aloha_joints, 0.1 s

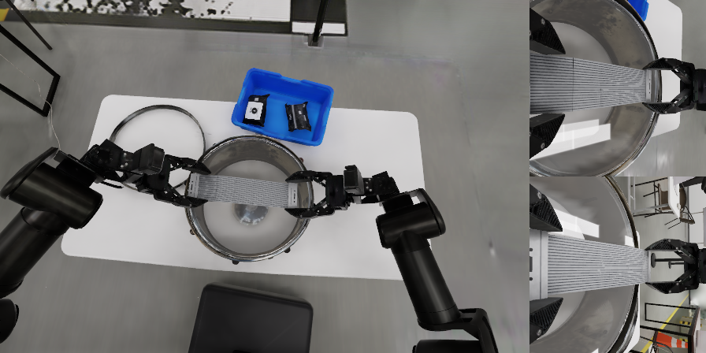R joints -40 -34 40 -80 -23 8 74, 461 -23 180, -13 90 -41, 99 14 0, 74. L joints -29 61 -24 -113 25 36 -70, 434 185 222, 10 -71 -69, -99 -13 0, 68. Camera 304 7 861, 28 5 -96, 19 -98 0
[-0.514, 1.057, -0.419, -1.980, 0.434, 0.635, -1.214, 0.66, -0.695, -0.586, 0.695, -1.399, -0.399, 0.137, 1.300, 0.71]

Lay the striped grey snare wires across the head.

[-0.526, 1.056, -0.415, -1.989, 0.439, 0.657, -1.222, 0.26, -0.714, -0.615, 0.698, -1.480, -0.390, 0.232, 1.288, 0.31]
